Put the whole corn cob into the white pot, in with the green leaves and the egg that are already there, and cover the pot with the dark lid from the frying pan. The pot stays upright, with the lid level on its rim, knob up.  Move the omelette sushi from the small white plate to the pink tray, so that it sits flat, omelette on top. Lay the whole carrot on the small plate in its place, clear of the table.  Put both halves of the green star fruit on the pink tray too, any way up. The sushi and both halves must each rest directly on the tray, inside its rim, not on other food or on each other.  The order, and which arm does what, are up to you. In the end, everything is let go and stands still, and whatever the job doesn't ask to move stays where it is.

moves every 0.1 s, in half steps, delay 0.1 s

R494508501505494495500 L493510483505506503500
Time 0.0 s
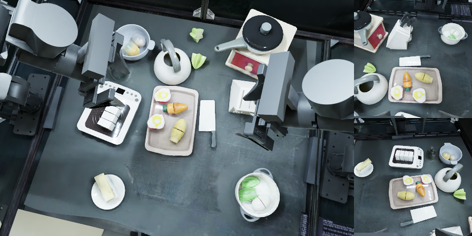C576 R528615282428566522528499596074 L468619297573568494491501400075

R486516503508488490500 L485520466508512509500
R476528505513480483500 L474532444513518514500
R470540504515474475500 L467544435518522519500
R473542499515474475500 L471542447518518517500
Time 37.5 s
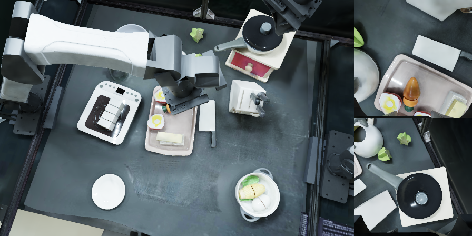C576 R560622340477595521562497579044 L494657301519598508533501405055

R502482530504508507500
R502484530504508507500
R502484528504508507500
R502484522504506507500
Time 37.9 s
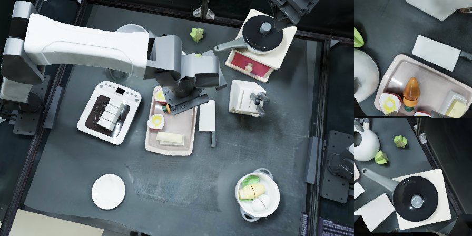C576 R560623343477595521564499577044 L494657301519598508533501405055

R501482516505506507500
R501482514505504507500
R501482514505502507500
R501482514505502505500
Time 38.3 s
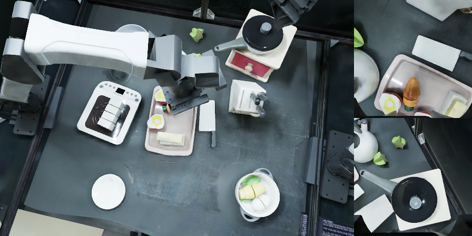C576 R560623344476595521565499576044 L494657301519598508533501405055

R501482514507502505500
R500484512505502505500
R501490506
R499492504
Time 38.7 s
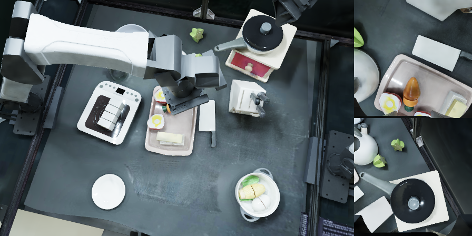C576 R561621345475594523566499575044 L494657301519598508533501405055

hold
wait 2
R495518507 L500504500500506500500
R493538514 L500510502500512502500
R490562512 L502520502499526504500
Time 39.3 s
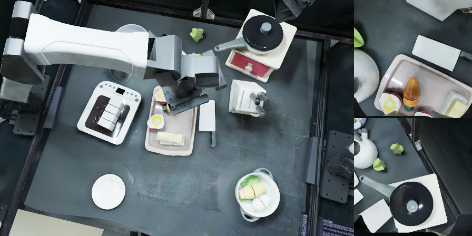C576 R559621348472592527566498575044 L494657302519598508531502405055

R493582504491500494500 L505530503499538504500
R492576500491500494500 L507546503499542504500
R493568497491500494500 L507552505498538502500
R498560492491500494500 L499552504499532504500
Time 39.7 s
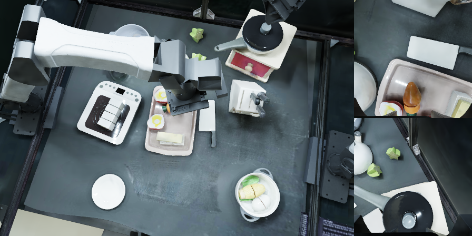C576 R557630351472592527566498575044 L497662302521598505515502401055

R502548489493500493500 L488554502500520508500
R504538489493500493500 L480554504498512511500
R504530489493500493500 L480552502498506511500
R502528489493500495500 L480548502498504509500
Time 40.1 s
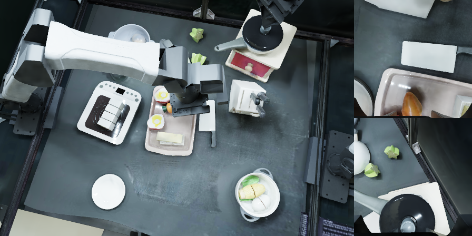C576 R557632352472592526566498575044 L497667302521598504507502400055

R502530489493500495500 L480542502497504507500
R502530489493500495500 L480540502498502509500
R504534487493500493500 L478540504498502509500
R502534487493500493500 L482540504499502506500
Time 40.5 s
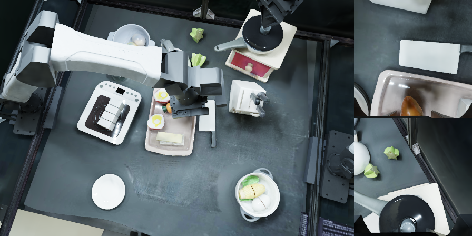C576 R557633352472592527566498575044 L498670302521598503506502400055

R504534487493500493500 L480536504499502506500
R504532487493500493500 L478530504500500508500
R504530487493500493500 L478526504498500509500
R504528487493500493500 L480524504500500508500
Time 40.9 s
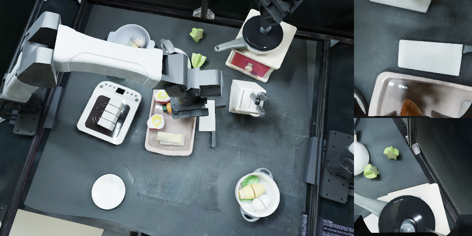C576 R557633352472592527567498575044 L498672302521598503506502400055

R504528487493500493500 L480522504500500508500
R502524489495500495500 L480522504500500508495
R500516492 L482518504499500506495
R499506496 L488512502499500504490
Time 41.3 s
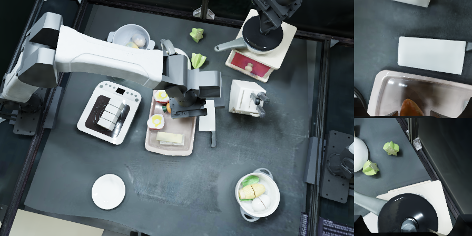C576 R557637350474594524567500575044 L496674302518598504506502400047

L496504501498502500490
L502500500498502498490
L502500498500502500490
L500498498500500500495
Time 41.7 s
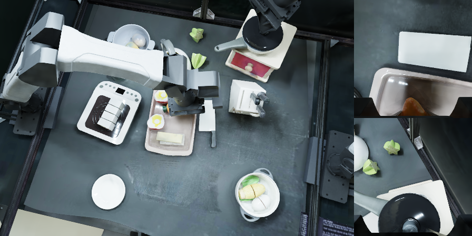C576 R557637350474594524567500575044 L495675303517598503506502400035

L500498498500500500490
L500498498500500500495
L500498498500500500495
L500498498500500500495
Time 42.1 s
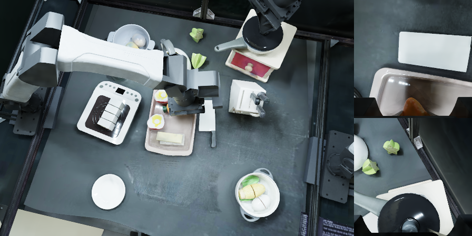C576 R557637350474594524567499575044 L495675303517598503506502400034

L500498498500500500505
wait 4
R495498495500498500495
R492498491500498500495
R492496491500500500490
R497496495500500500490
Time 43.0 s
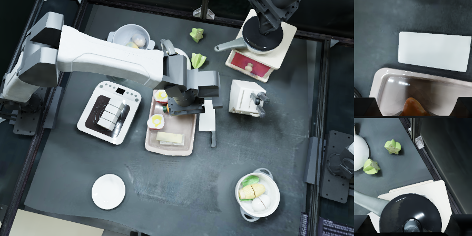C576 R556638349474594523566500575037 L495675303517598503506502400034

R500494498500502500495
R502492500500502500490
R502492500500502500490
R500490500500500502490
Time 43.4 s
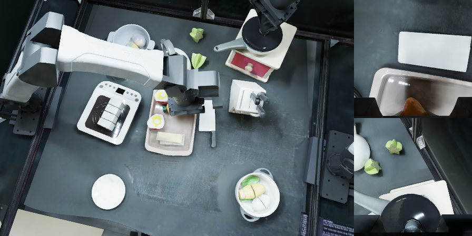C576 R556638349474594523566499575023 L495675303517598503506502400034

R500490500500500502495
R500488500500500502495
R500486500500500502495
R500482502500500502505
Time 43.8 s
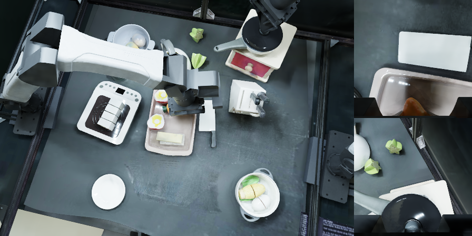C576 R556638349474594523566500575023 L495675303517598503506502400034

R500478502
R497472507
R494470511505500503500
R493470514505500503500
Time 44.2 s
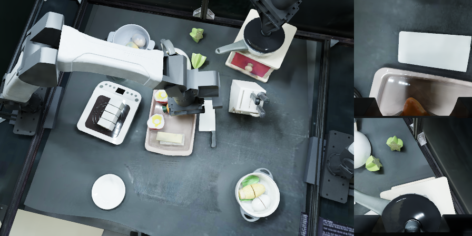C576 R556636348475594522566500575023 L495675303517598503506502400034

R494480511
R494488511
R496496509
R496496509
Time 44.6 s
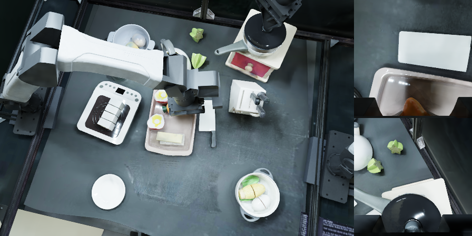C576 R556633348475594523566500575023 L495675303517598503506502400034

R495498507
R497498505
hold
hold
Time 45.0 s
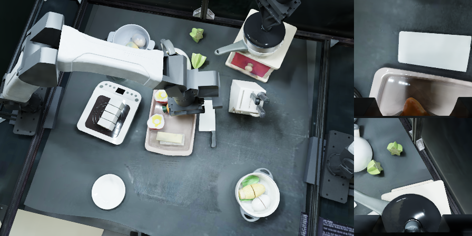C576 R556633349474594523566499575023 L495675303517598503506502400034

hold
hold
R500478502 L504474499
R499454504 L506450499
R494426481505498503500 L505414483500502488500
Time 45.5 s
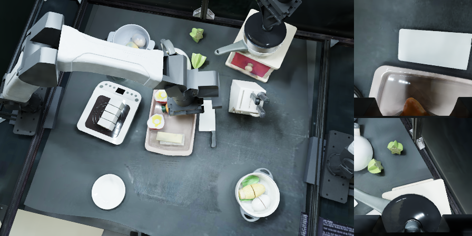C576 R556630349476595521566500575023 L492673303512599503505502400034

R491410453507496505500 L509386465499502474500
R491426426507494505500 L489388447496504472500
R490428418509496506500 L470400433497504474500
R499434413509498506500 L457428427496502480500
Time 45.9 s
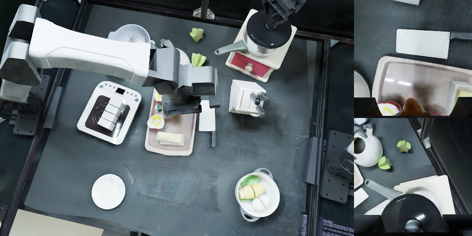C576 R554622342474594520564501577023 L491661298521598502504501400034

R507458431507500503500 L463462446496500489500
R508482427 L462474451496498493500
R509492421500500498500 L459474447496498491500
R507490411500498500500 L451466436496500489500
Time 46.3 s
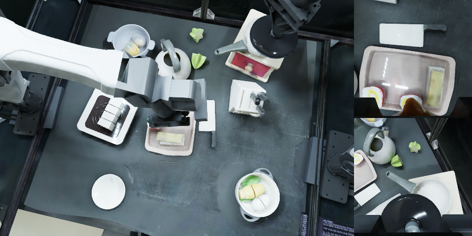C576 R553616329473594522562500578023 L483656288525597499501499400034

R505484432 L464464444498500488500
R507486431505500505500 L465468446496498491500
R507496425 L461476447496496493500
R509502411502500502500 L449482439497496495500
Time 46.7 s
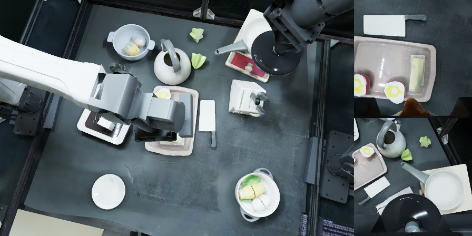C576 R553614317471593522560500580023 L476653278527596497499497400034

R508500429 L461482447496498493500
R509502433502502502500 L463482446496498493500
R508510429502502502500 L458486445497496495500
R507516415 L451488436497496496500
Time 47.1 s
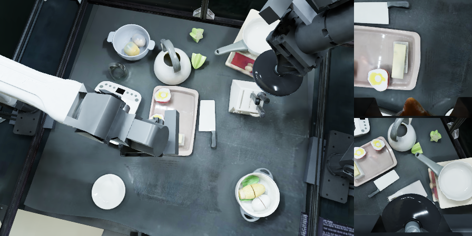C576 R552615305470593522558500581023 L469652269526596496497497400034

R509510433500502502500 L461490447
R509512435500502502500 L461492449498496498500
R509518431 L457496449500496500500
R510526416500500500500 L447500439500496502500
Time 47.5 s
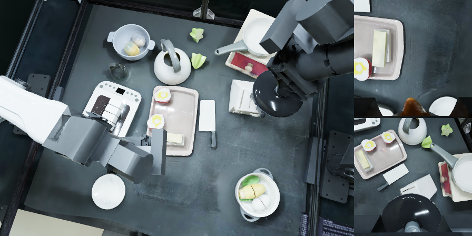C576 R552616293469593520556500583023 L462653259525597495495496400034

R510520437 L455500450
R511522441 L458508451500494502500
R510528437500504502500 L458516451503494504500
R511534422 L450526443505496507500
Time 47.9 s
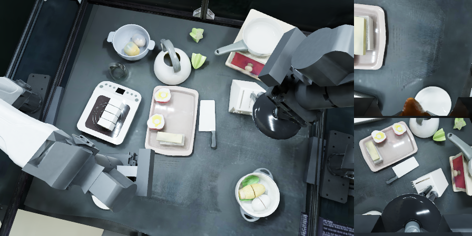C576 R552620282469593519554501584023 L455653250524597495494496400034

R511526441 L458528453505496507500
R509528443500506502500 L468540462505494507500
R508534439501504504500 L479546465507494505500
R511542424 L476552462507496507500
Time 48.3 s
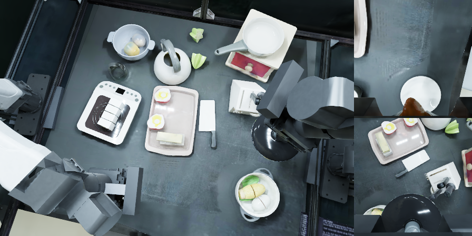C576 R551624271468593518552501585023 L448657243519598497494498400034

R514534446 L484544469507496505500
R510536449500506502500 L494526481
R507540445500506502500 L506508489
R511548431 L510504490
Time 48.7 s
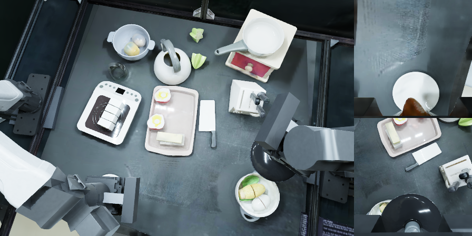C576 R551629260468593517550501587023 L444663240516599500495501400034

R513538451 L508502490
R511542455500506500500 L508504490
R507548454 L509502492
R510554447502502498500 L505502493
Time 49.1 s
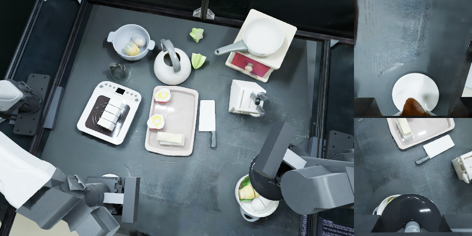C576 R551633251467593516549502587023 L445663240516599501496501400034

R511552455 L505498495
R510550467503506495500 L505496495
R510544478502506498500 L505496495
R509542484 L504498497
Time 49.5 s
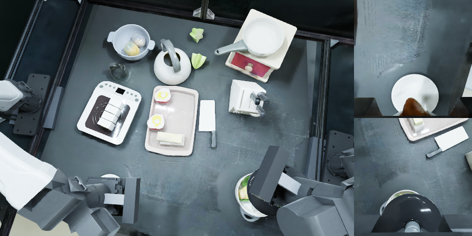C576 R551640242468593516549502587023 L445663239517599501496501400034

R510536490
R511534492
R513532493504500497500
R513532493
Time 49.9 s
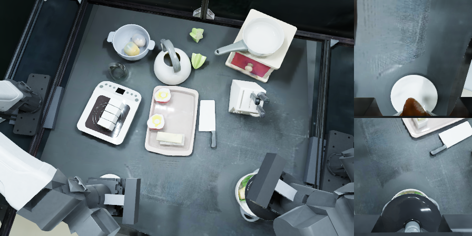C576 R551643239467593516549502587023 L445663239517598500496501400034

R513530493
R511530496
R512526500
R513522504
